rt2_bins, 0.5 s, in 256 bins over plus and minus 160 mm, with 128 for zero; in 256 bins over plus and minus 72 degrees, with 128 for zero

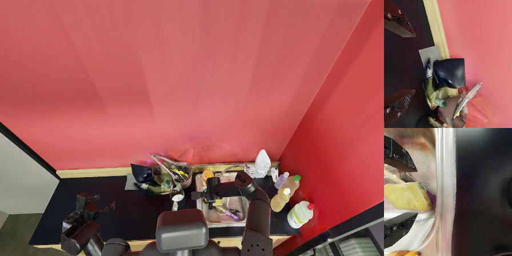R 433 -148 -46, 14 2 -99, 99 3 14, 83. L 364 455 245, 75 -27 -60, -34 -94 -1, 103. Camera -65 -53 1286, 68 0 -73, -3 -100 -3

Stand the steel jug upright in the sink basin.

0 114 157 230 135 134 145 141 128 128 128 128 128 128 0
